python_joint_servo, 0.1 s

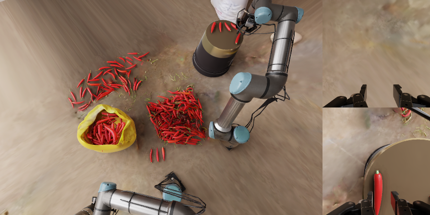R joints 40 -65 48 -74 -90 11, 527 -718 412, 1 -2 -100, 87 49 0, 35. L joints 133 -96 114 -107 -90 -6, 220 689 217, 0 0 -100, -76 65 0, 49. Camera 200 232 1328, 24 -19 -95, -61 -79 0
right.servo_j([0.705, -1.131, 0.841, -1.299, -1.577, 0.196])
right.gripper.move(0.035)
left.servo_j([2.328, -1.683, 1.982, -1.872, -1.573, -0.110])
left.gripper.move(0.049)

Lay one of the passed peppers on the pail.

right.servo_j([0.717, -1.121, 0.779, -1.244, -1.579, 0.208])
left.gripper.move(0.050)
